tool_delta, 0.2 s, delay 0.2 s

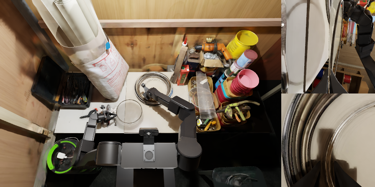R 42 1309 653, -25 92 29, 77 1 64, 21. L -217 1255 446, 94 24 24, 23 -97 10, 1. Camera 1330, -1 89 46, 100 1 0

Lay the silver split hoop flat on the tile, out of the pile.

R498499502499499498501 L500500500500500500499
